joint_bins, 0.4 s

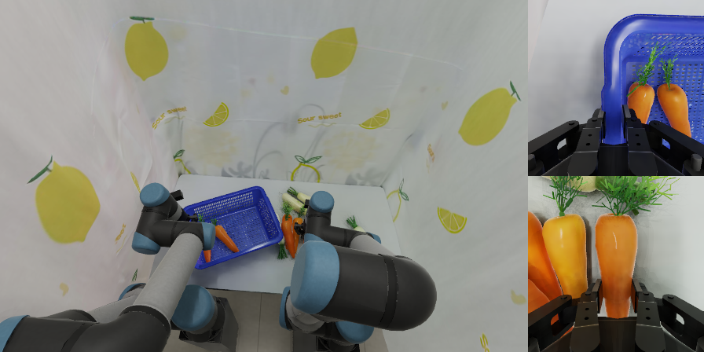R joints -188 -93 148 -145 -90 2, 314 -137 31, -1 0 -100, -16 -99 0, 30. L joints -180 -110 147 -130 -97 -24, 278 331 100, 5 -12 -99, 40 -91 14, 17. Camera -132 32 1089, 57 2 -82, 7 -100 2

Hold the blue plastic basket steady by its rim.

128 116 123 145 128 128 0 128 128 128 128 128 128 0
